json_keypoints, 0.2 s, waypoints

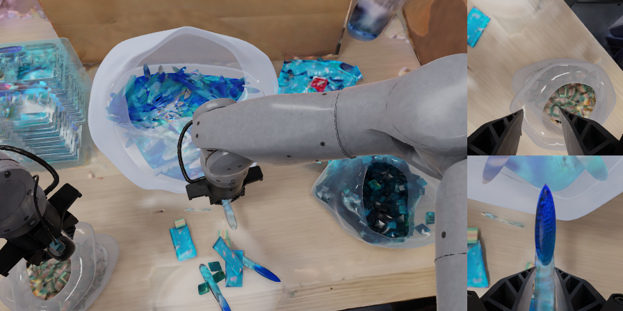R 393 -42 85, -1 -1 -100, 15 -99 0, 14. L 307 233 222, 0 0 -100, -74 68 0, 30. Camera 97 -15 843, 46 -7 -88, -14 -99 0
{"right": {"points": [394.6, -41.0, 205.1, 390.4, -24.9, 85.0, 395.4, -58.6, 85.2]}, "left": {"points": [306.3, 232.3, 341.7, 288.6, 249.3, 221.6, 325.2, 215.7, 221.8]}}

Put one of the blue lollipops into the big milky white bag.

{"right": {"points": [404.3, -39.4, 218.2, 402.8, -26.6, 98.1, 406.7, -53.4, 98.3]}, "left": {"points": [306.3, 232.5, 341.8, 288.8, 249.1, 221.7, 325.2, 215.7, 221.9]}}
